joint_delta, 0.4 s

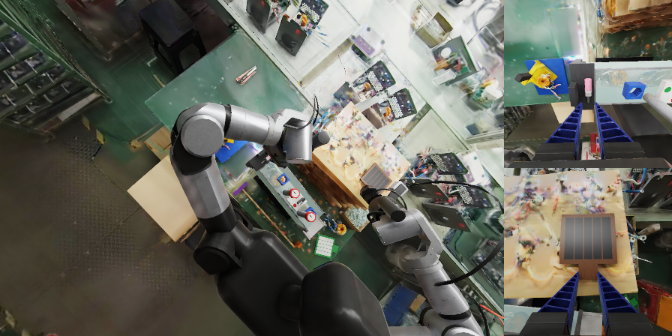R joints 61 -162 -83 -103 -84 63 -13, 494 -116 307, 53 0 -85, 0 -100 0, 36. L joints 43 130 57 -120 116 73 47, 296 266 293, 0 0 -100, -8 -100 0, 26. Camera 75 312 1058, 18 -4 -98, 71 -68 16

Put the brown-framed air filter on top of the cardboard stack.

R502499503500504497501490 L500500500500500500500499
